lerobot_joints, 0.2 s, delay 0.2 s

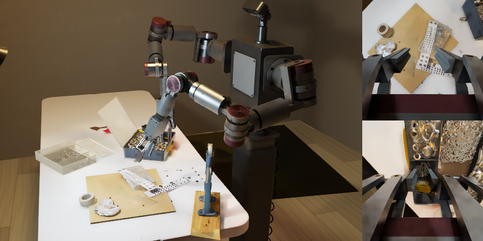R joints 7 77 -21 -76 103 69 18, 337 -197 64, 0 0 -100, 84 -54 0, 23. L joints 11 67 -28 -70 -71 80 -7, 554 190 162, 26 -34 -91, -79 -61 0, 55. Camera 941 1676 870, -32 -88 -34, -94 34 0
{"right_j1.pos": 6.8, "right_j2.pos": 76.7, "right_j3.pos": -20.6, "right_j4.pos": -76.4, "right_j5.pos": 102.5, "right_j6.pos": 69.2, "right_j7.pos": 18.5, "right_grip.pos": 28, "left_j1.pos": 10.7, "left_j2.pos": 67.4, "left_j3.pos": -28.4, "left_j4.pos": -70.4, "left_j5.pos": -71.5, "left_j6.pos": 80.3, "left_j7.pos": -6.6, "left_grip.pos": 66}

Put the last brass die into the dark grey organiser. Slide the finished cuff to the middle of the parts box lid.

{"right_j1.pos": 11.5, "right_j2.pos": 77.9, "right_j3.pos": -17.3, "right_j4.pos": -69.5, "right_j5.pos": 105.7, "right_j6.pos": 74.5, "right_j7.pos": 14.8, "right_grip.pos": 30, "left_j1.pos": 12.0, "left_j2.pos": 62.1, "left_j3.pos": -33.1, "left_j4.pos": -77.5, "left_j5.pos": -68.0, "left_j6.pos": 85.8, "left_j7.pos": -14.6, "left_grip.pos": 67}
